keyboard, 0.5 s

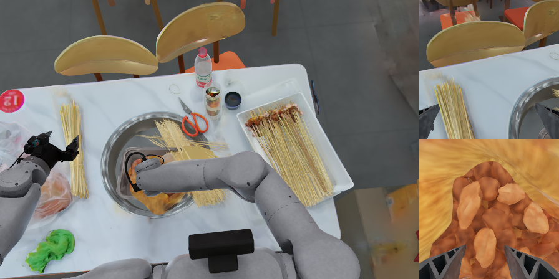R -211 1289 327, -11 97 19, 91 2 42, 32. L -454 1052 406, 12 58 81, 99 2 -16, 83. Camera 1285, -1 94 35, 100 1 0

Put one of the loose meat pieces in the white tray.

R> f5 w1
